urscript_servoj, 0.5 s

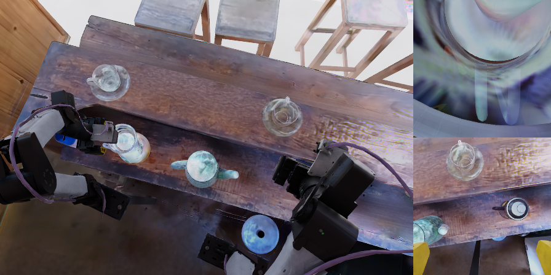R joints -12 76 98 -83 -5 -11, 273 -281 465, 49 -1 -87, 1 -100 2, 94. L joints 39 89 36 -44 19 109, 179 312 150, 12 -33 -94, -93 -36 0, 65. Camera 117 -99 1121, 21 9 -97, 40 -91 0
servoj([-0.2053, 1.3238, 1.7045, -1.4453, -0.0885, -0.1959]) # right
rq_move(0) # right
servoj([0.6723, 1.5467, 0.6334, -0.7740, 0.3382, 1.8954]) # left
rq_move(81) # left

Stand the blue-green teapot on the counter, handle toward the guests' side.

servoj([0.6706, 1.5588, 0.6579, -0.7924, 0.3232, 1.9008]) # left
rq_move(77) # left
